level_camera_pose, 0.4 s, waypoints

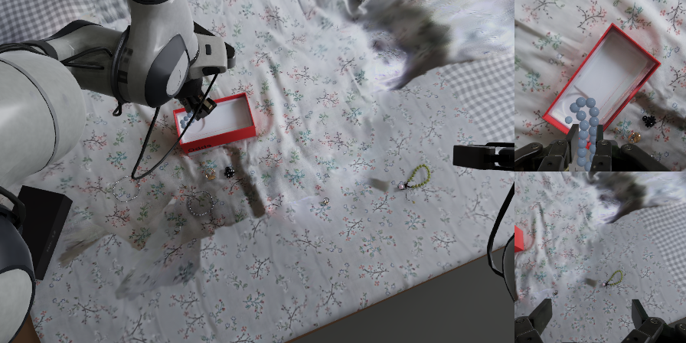R 331 542 241, -3 88 47, 100 2 3, 87. L -136 788 448, 3 100 1, 79 -2 -62, 23. Camera 912, 0 93 36, 100 0 0
R583635310497588547600502503087 L466697362503600501579498438023

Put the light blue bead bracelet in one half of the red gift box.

L464702365500600500579500438000
